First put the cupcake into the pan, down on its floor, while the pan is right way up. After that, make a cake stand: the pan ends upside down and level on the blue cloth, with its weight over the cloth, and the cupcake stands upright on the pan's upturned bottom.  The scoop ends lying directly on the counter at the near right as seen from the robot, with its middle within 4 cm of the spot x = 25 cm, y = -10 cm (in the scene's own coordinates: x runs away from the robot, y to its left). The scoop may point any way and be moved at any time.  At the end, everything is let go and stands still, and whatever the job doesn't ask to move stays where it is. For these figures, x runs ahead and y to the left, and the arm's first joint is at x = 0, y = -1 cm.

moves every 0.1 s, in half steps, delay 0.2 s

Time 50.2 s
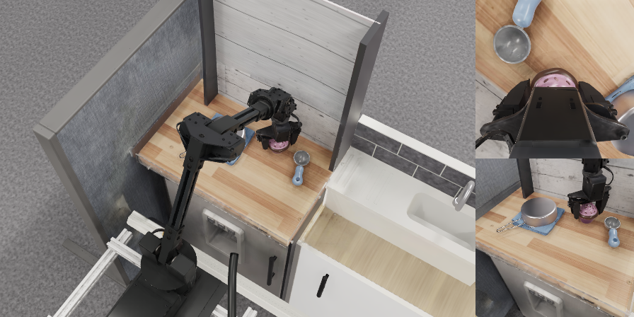C559 R519772423501600501598499522055

R500498498500500500491
R500500498500502500491
R500500498500502500491
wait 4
R502474506504500498490
R507448512508500495490
R495418512504496498490
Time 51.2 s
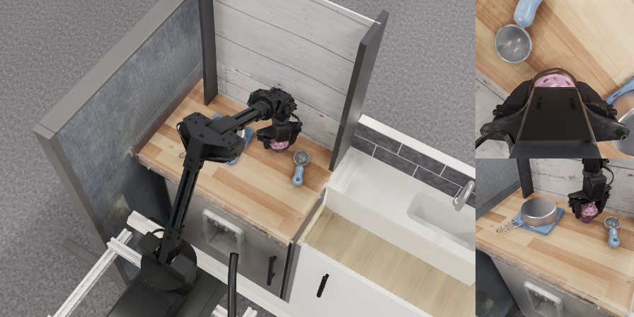C559 R519772423501600502598498522050

R481396511500492500490
R459406517504488496490
R443428518506486496490
R429442517502482500490
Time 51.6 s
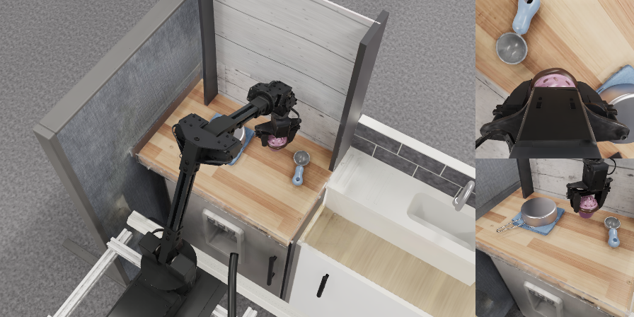C559 R517764421498600498597502523050

R425452517502482500490
R423462519504482498490
R421466519504482498490
R447470513504488498490
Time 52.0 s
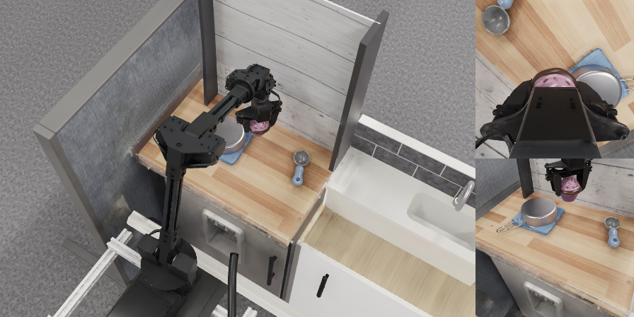C559 R506756425499600499595501533050

R457486511504488500490
R459498511504488500490
R461500511506490500490
R465496514508490497490
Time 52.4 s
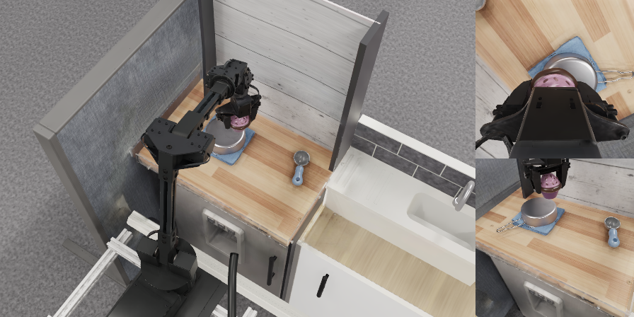C559 R496756426499600498592502540050

R471496512506492498490
R479488511506494500490
R485492509
R492498507502498500490
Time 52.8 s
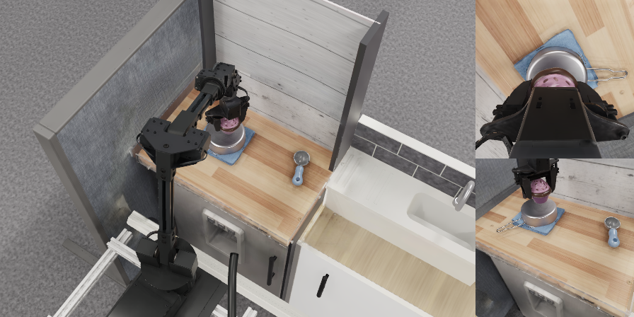C559 R491758427500600498589501545050

R492500505
R492504505
R492506505500500500490
R492502505
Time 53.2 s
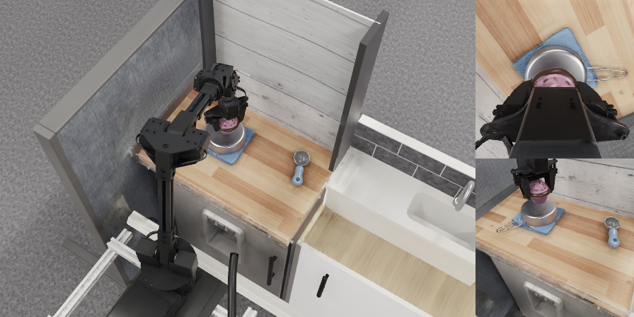C559 R490759427500600499589501545050

R492494507
R492494507
R492494507
R495494508
R494494506
R496494504
R496494504
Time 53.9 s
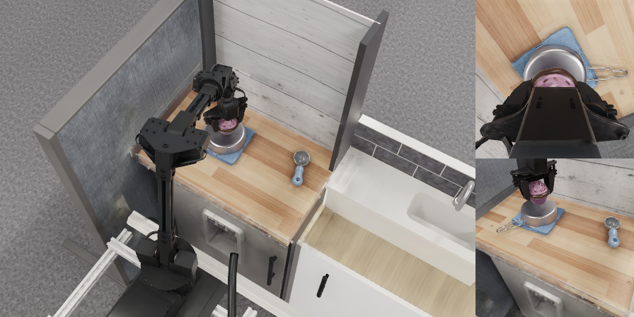C559 R490759427500600499589500545050

R496496502
R498496502
hold
hold
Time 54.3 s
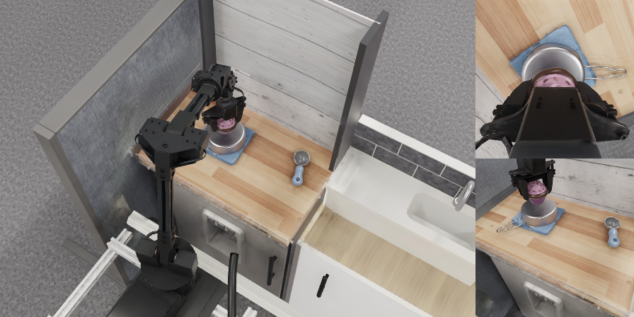C559 R489759428500600500589500545050

R500508500
R498514502
R498514504
R498518502
R498520500
R498520498
R500520498
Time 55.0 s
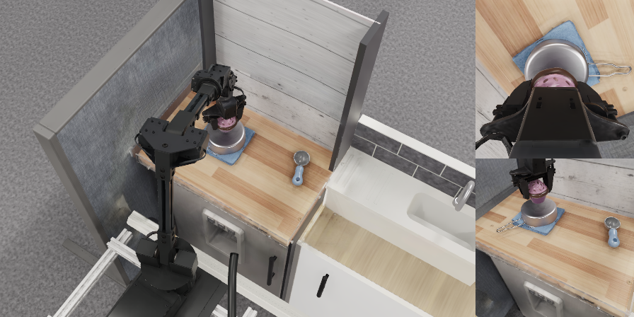C559 R490759429501600502589498545050

R500518498
R498516496
R498514496
R498512496
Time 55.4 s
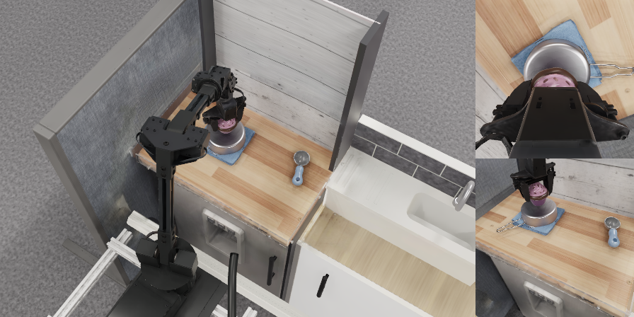C559 R490761429501600502589498545050

R498510498
R498510498
R498510498
R498508498
R498506498
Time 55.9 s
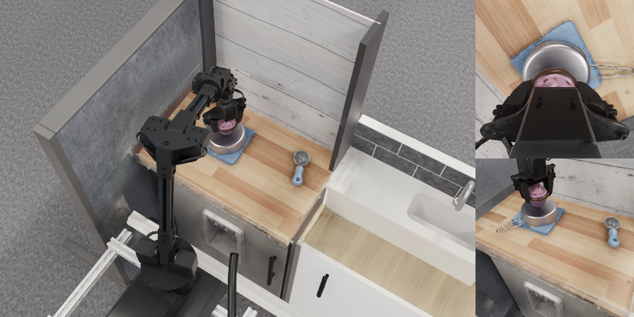C559 R489762429501600502589499545050

hold
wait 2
R500504500
R500506500
R500504498
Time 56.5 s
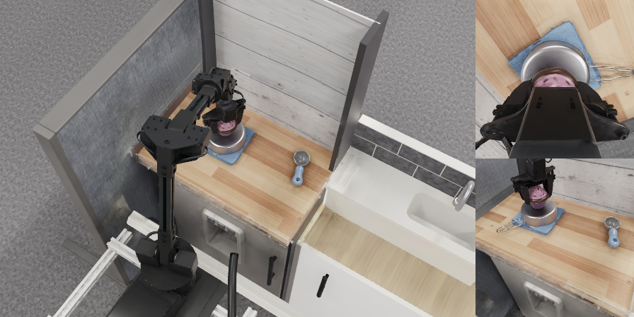C559 R489763429501600501589499545050

hold
R500502500500500500514
R500500500500500500508
R500502498500500502505
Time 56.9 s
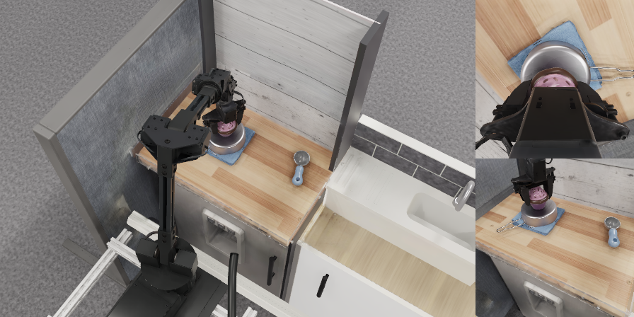C559 R489763429501600501589499545050

hold
hold
hold
hold
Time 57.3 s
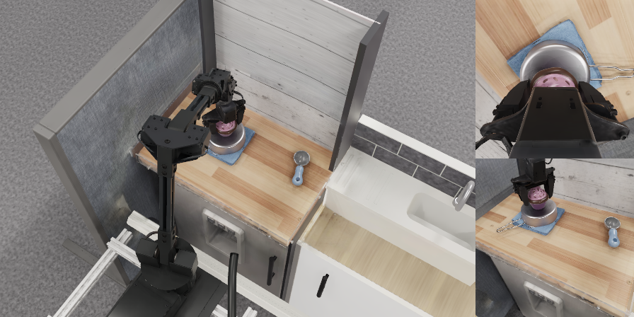C559 R489763429500600501589499545055

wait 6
R502470506504500498500
R505442512508500497500
R507414508506502498500
R506396504502502500500
R518396503508508497500
R530416494508514495500
R562456468506528498500
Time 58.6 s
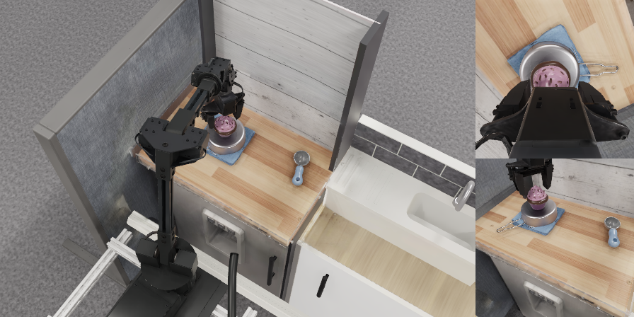C559 R489754428498600496589504545055

R589484450506542496500
R604510439504550498485
R610530437500552498485
R608536437500554498492
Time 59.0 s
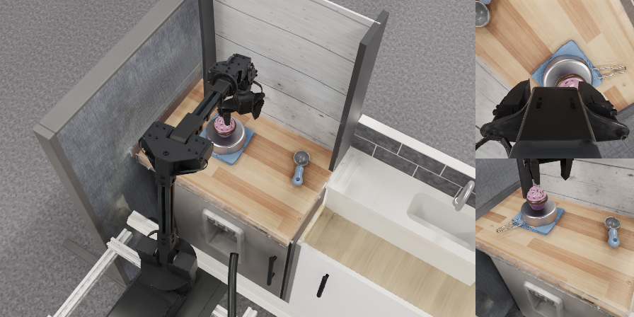C559 R500750422498600498596503527052

R604540437502552498500
R590550442502546498500
R579564447500540500500
R550558465498526502500
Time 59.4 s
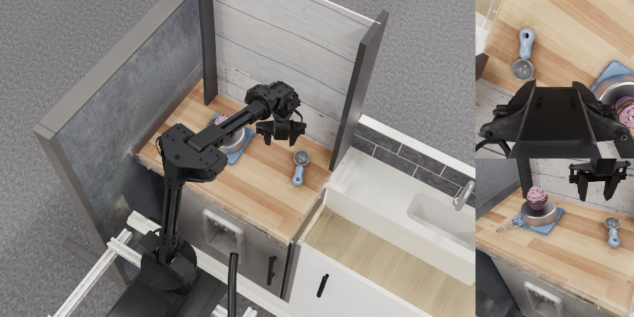C559 R521756411501600502600500494041

R527550478498516502500
R511534491500508500500
R502524496
R502512498
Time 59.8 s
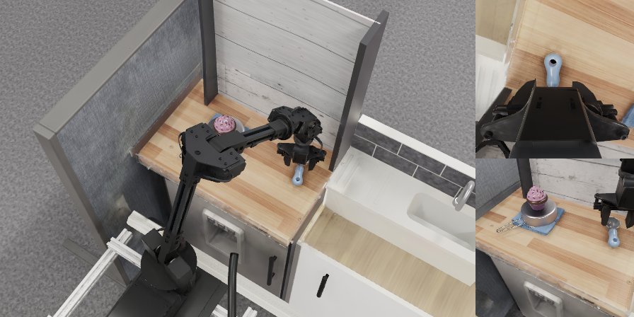C559 R530767405500600501598500479041

R504502500
hold
hold
hold
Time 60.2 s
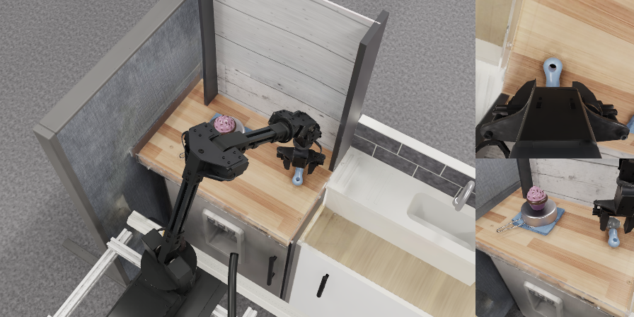C559 R529769405500600501598500479041

hold
R504498500
hold
hold
hold
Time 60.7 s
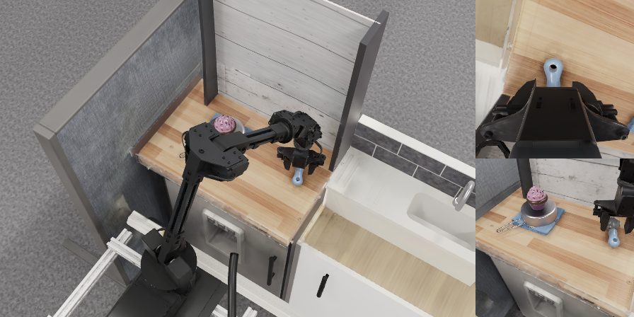C559 R530769405500600501597500478041

R500512500
R502518500
R502520498
R500514498
R498512498
R498514498
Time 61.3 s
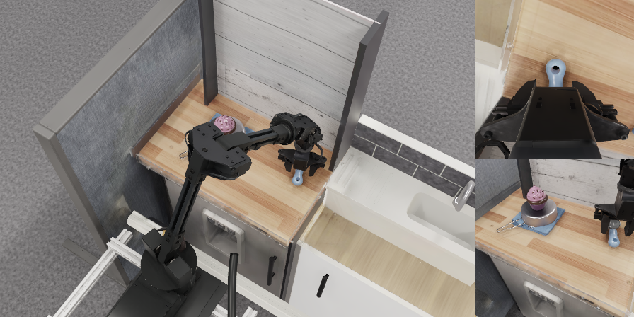C559 R530772405501600501597500477041

R498516498
R498514498
R496512498
R498510498
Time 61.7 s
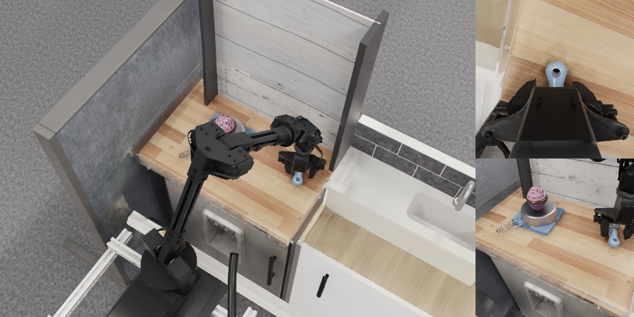C559 R531774405501600501597500477041

R498508498500498500468
R498504498500500500468
R498502498498500502482
R498502500498498502492
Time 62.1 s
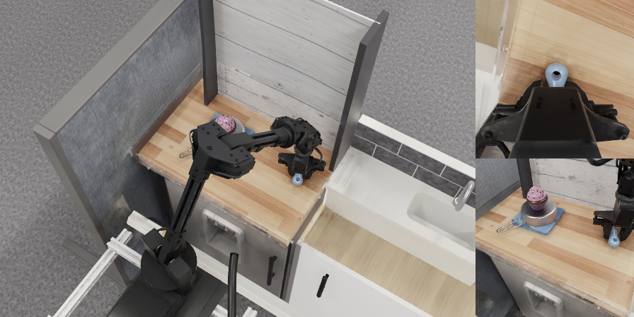C559 R531775405501600501597500477023

R498502498500500500492
R498504498500500500492
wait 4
R504474504502500498490
R511448511506498494490
R500448494504500496490
R482456475500500502490
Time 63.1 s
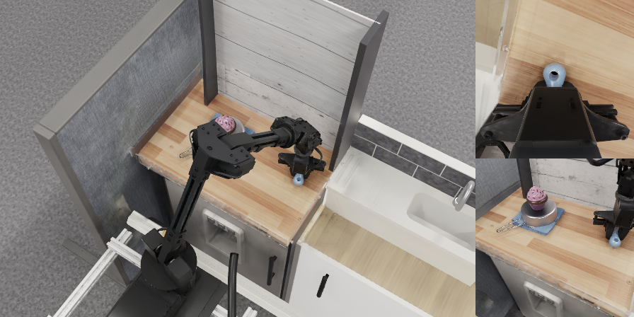C559 R530775405500600501597500477018

R477452459
R472460446
R484468463504502494490
R486478465506502494490
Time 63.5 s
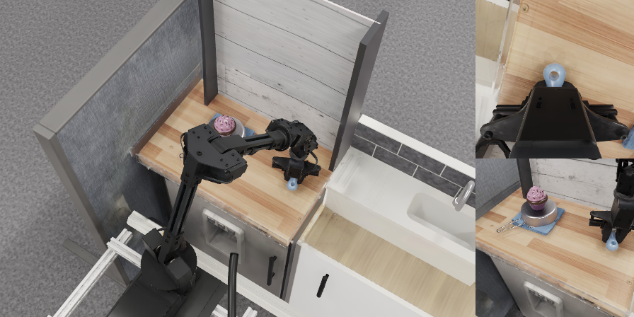C559 R525772398496600498597503478018

R479486457506500494490
R481486459504500494490
R490492471506500494490
R493500478506500494490
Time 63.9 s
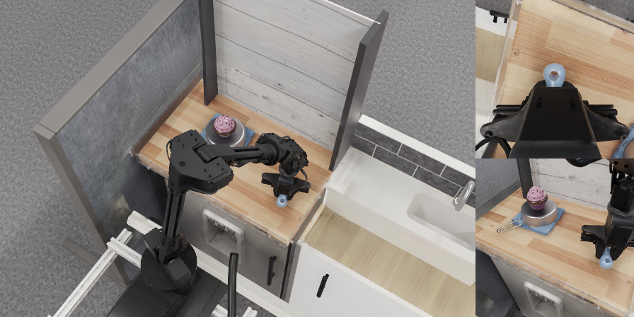C559 R520771389495600497597504477018

R493502480504500494490
R497502490
R502500500504500496490
R504500502
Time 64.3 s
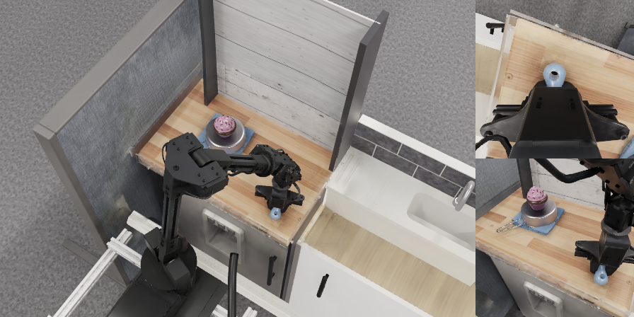C559 R517775384496600498597504477018

R502504500502500498490
R502506500
R504504502
R502504500
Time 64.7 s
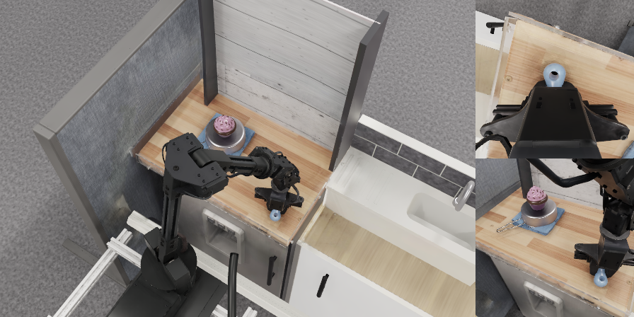C559 R517775384497600499597502477018

R502506500
R502504500
hold
R500504498498500500523
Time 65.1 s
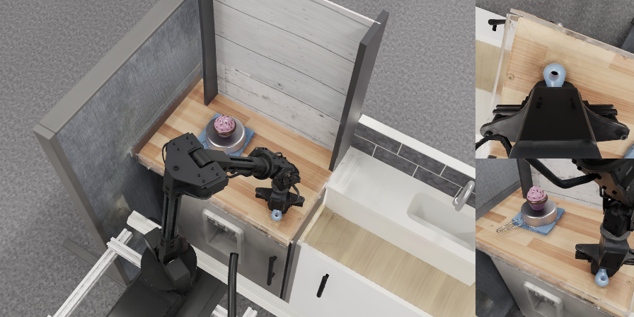C559 R518775384499600501597501477018

R500504500498498500523
R500502500500498500515
hold
hold
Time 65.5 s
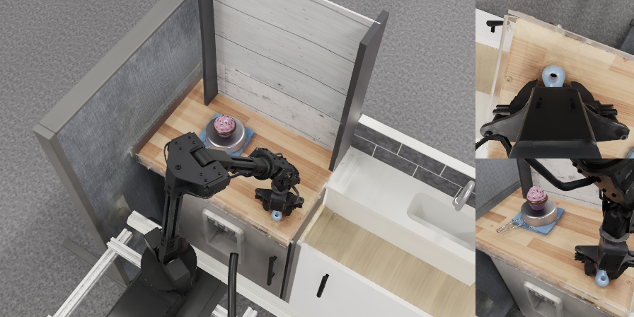C559 R518776384498600500597502477038

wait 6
R508476503502500498500
R515450509504500494500
R512426505502502496517
R510406503502502496517
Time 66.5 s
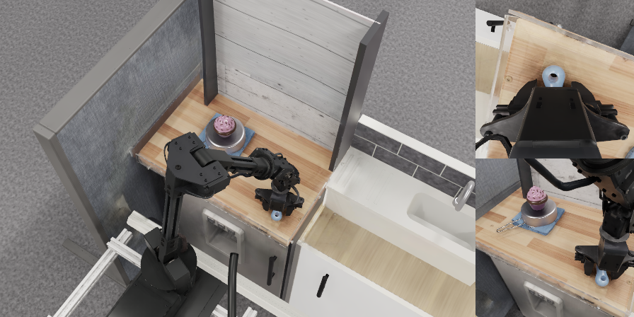C559 R517776383497600499597503477039

R512394505503502492509
R508394503504502494500
R506416502504502494500
R508436501504502494500
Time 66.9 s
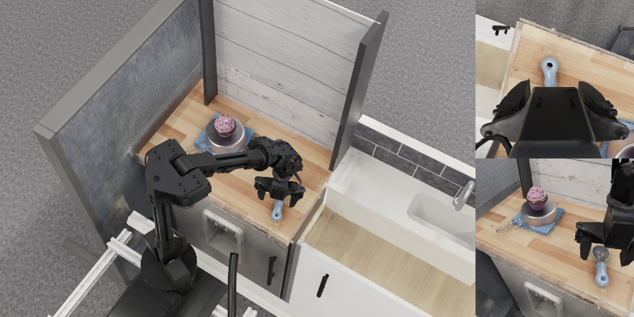C559 R516761383494600497597505477055

R506462502504502496500
R506478502504502494500
R504484500
R504484500
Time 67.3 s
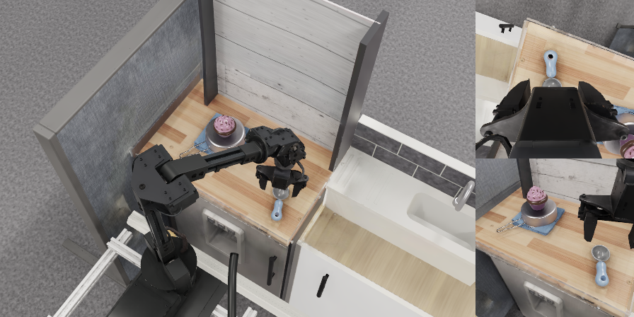C559 R517753384495600498597505477055

R504486500
R504484500
R502488500
R500494500
R502496500
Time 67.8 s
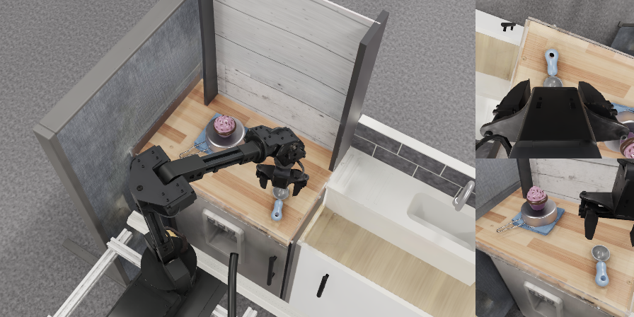C559 R517752384496600499597503477055

hold
hold
hold
hold
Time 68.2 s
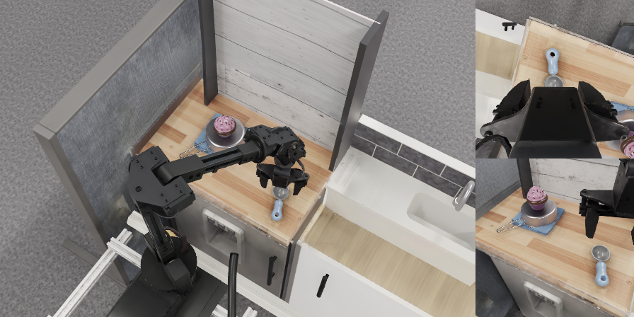C559 R518751384497600499597503476055

hold
hold
hold
hold
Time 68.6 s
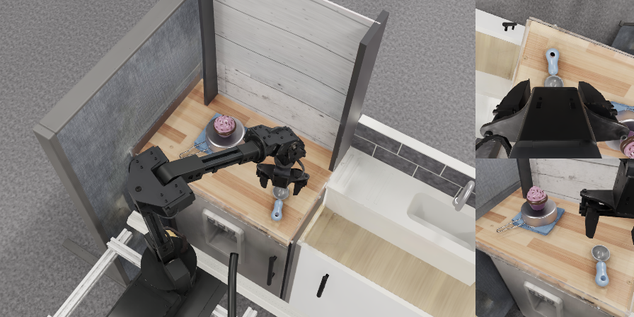C559 R518751384497600499597503476055

hold
hold
hold
hold
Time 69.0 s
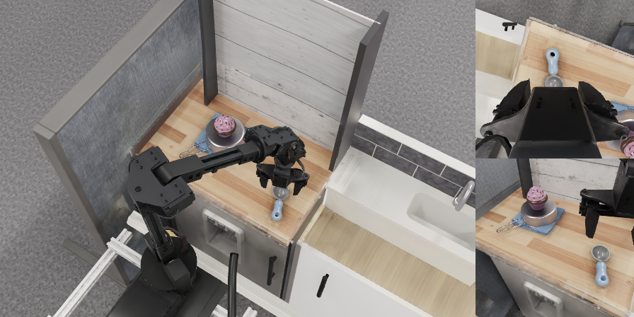C559 R518751384497600499597503476055

done
